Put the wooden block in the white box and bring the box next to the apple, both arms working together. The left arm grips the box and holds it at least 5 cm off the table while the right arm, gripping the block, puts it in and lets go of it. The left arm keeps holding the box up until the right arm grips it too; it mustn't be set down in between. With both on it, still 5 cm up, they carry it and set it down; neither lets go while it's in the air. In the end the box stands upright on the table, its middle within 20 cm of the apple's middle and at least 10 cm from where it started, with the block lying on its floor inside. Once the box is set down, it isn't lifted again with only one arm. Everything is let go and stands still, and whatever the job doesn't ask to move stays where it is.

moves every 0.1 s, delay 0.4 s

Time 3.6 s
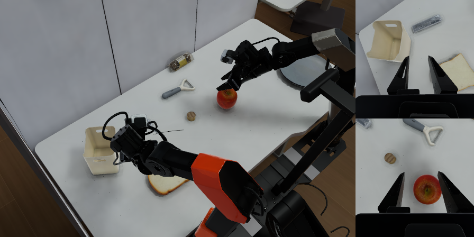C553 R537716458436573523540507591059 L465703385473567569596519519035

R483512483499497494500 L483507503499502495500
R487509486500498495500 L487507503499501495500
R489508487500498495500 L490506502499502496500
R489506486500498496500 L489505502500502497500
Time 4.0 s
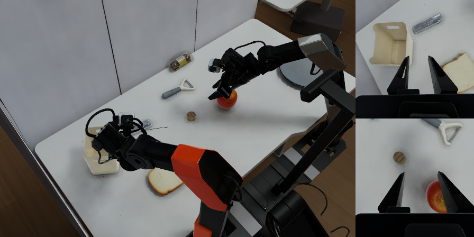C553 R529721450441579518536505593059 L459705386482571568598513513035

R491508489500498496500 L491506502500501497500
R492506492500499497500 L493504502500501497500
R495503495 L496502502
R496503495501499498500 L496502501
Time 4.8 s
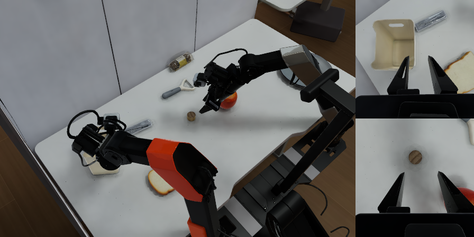C553 R522727442450585515532502595059 L452708388490573568599505509035

R498502497 L497501501
R499500498 L498500501
hold
hold
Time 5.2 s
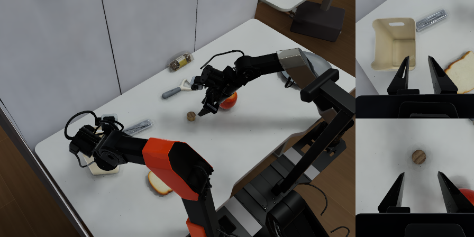C553 R521729440453587514530501595059 L451709388492574567600503508035

hold
hold
R494508502 L498507505
R488515503 L496514510
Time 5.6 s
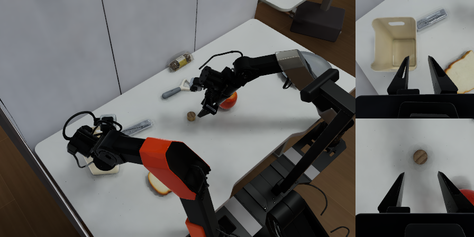C553 R520729439453587514530500595059 L451710388494574567600502507035

R490514503 L498514508
R492514503 L501515508
R492511504 L501514508
R491510505 L501514508
R493511505500501500500 L501513507
R494510505 L500510506
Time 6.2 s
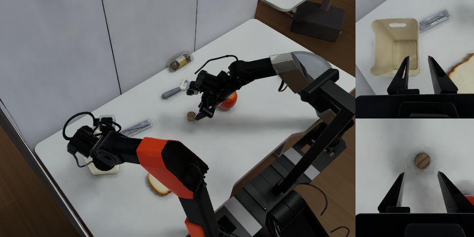C553 R518734439455588514530500595059 L449713390493573568600503507035

R495505504 L501508504
R496504504 L501507504
R496505504 L501508504
R495507504 L502508505
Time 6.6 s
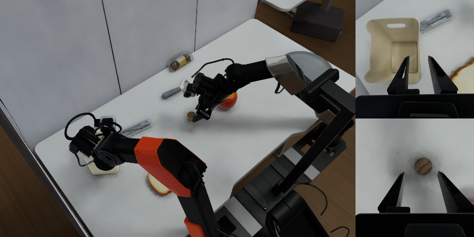C553 R515738440454588514530500595059 L449717393493573568600503507035

R495508504 L502509505
R497506503 L502506503
R498502503 L501504502
R499499503 L501502501
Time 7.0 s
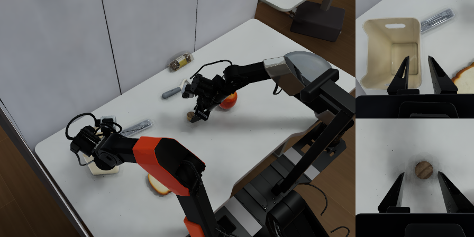C553 R514739440454587514530500595059 L448719394493573568600503507035

R499499503 L501502501
R499499503 L501502501
R499500503 L501502501
R500500502 L501501501
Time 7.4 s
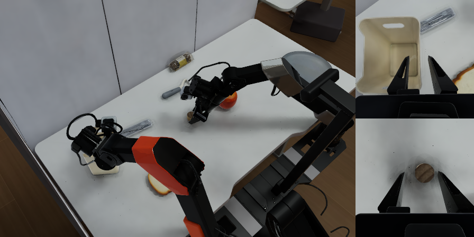C553 R513741441454588514530500595059 L449720395493573568600503507035

hold
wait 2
R499499502501500500460 L501501500500499501465
R499499503501499500460 L501503500500499501465
R499500503500500500460 L502502500500499500480
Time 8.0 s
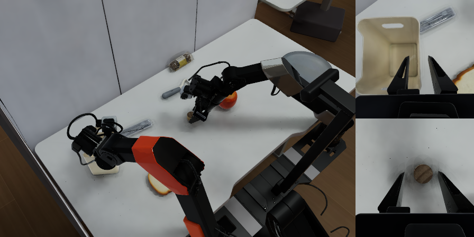C553 R513741441454587515531501595059 L449720395494573568600502507035

R501501502500500499470
R501501500500500499470
R501502500500500499470
R501500499 L504488500
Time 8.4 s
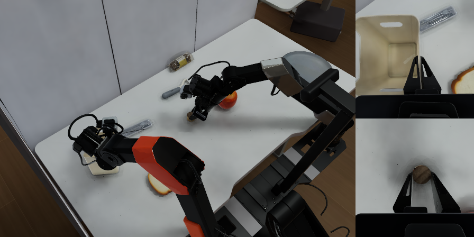C553 R512740442453587515530500595031 L449722395493573567600503508003

R502497499 L507476501
R502493498 L511465504501501504498
R503491498 L513458507502501509498
R502490498 L515460506501501509498
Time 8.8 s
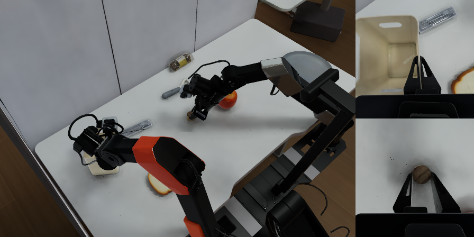C553 R512740442453587515530500595031 L449722395493574567600502509003

R503488498499500501490 L522465508501501512498
R503482497498501503490 L528471509501501514498
R505481496498501503490 L534474510502503515498
R506477495497501504490 L537481510502503516498
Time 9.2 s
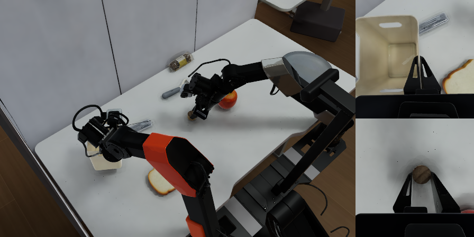C553 R513740442455588515530499595031 L454712396491575566600505509003

R508475495495502505490 L539488510502502517498
R506477496495502505490 L535493508502503514498
R507474495495502506490 L535495509502503514498
R509473495493503507490 L535498510501502517498
